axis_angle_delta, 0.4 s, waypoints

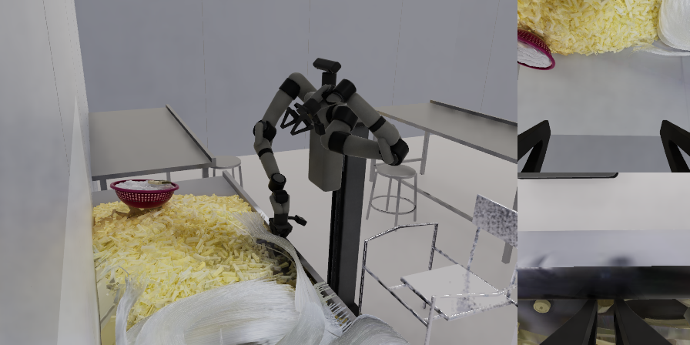R 273 178 26, 7 1 -100, -1 100 1, 13. L 274 252 522, 77 0 -64, -1 100 -1, 89. Camera 899 1707 932, -31 -89 -34, -94 33 0

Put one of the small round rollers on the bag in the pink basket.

right position: -0.2 -0.6 12.6; rotation: -0.14 -0.23 -0.96 0.6; gripper: 0.3
